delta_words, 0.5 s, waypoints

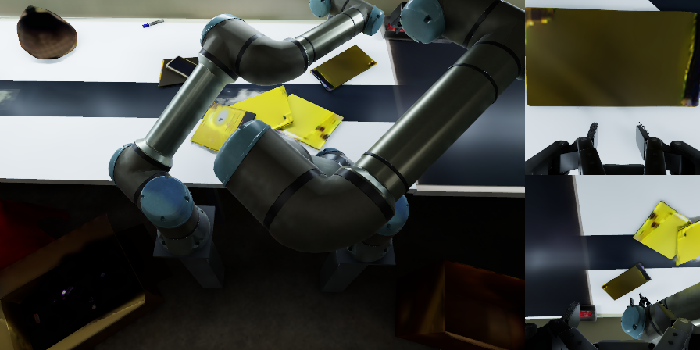R 354 550 696, 2 88 47, -100 -1 6, 88. L 247 924 1084, -6 99 8, -81 0 -59, 48. Camera 970, -1 87 49, 100 2 0

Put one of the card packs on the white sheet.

L left 17 down 5 near 74 tipaway 1 cw 4 tipright 9 open 1
